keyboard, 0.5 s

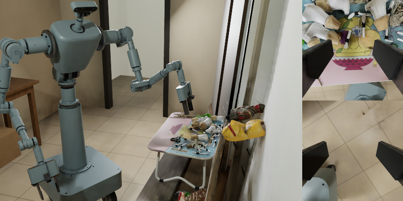R -565 1058 1376, 24 94 -25, -75 2 -66, 88. L 241 710 1756, 24 97 -11, -43 1 -90, 70. Base. Camera 855, 0 34 94, 100 0 0

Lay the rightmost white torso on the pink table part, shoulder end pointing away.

L> x1 B 13 2 -1.2
